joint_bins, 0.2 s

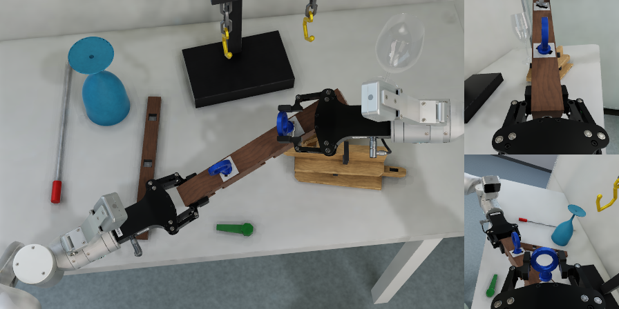R joints 81 44 -88 -70 61 -15 51, 534 -51 252, 17 96 -24, 94 -8 34, 35. L joints -29 41 47 -71 -47 -27 -48, 501 91 110, 39 -92 9, -90 -40 -15, 34. Camera 93 53 1040, 45 -2 -89, -5 -100 0

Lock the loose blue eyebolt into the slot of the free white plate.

128 127 128 129 128 127 128 0 128 128 128 128 128 128 128 0
